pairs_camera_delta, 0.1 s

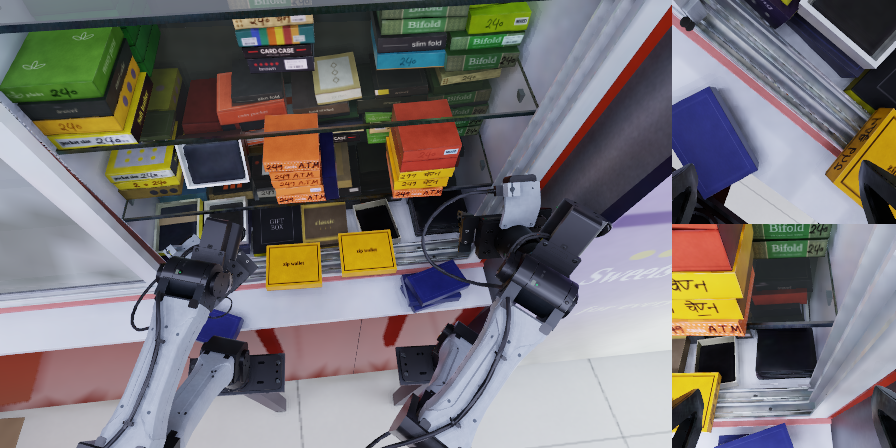R 270 -17 680, -6 -47 88, 100 -9 2, 98. L -235 117 786, -21 14 97, 69 -68 25, 97. Camera 896, -1 -50 -87

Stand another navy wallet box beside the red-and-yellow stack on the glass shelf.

R: position x=+0 y=+0 z=+0 grip=+1 | L: position x=-23 y=+32 z=+10 rotation rx=-5.4 ry=-2.5 rz=-5.2 grip=+1
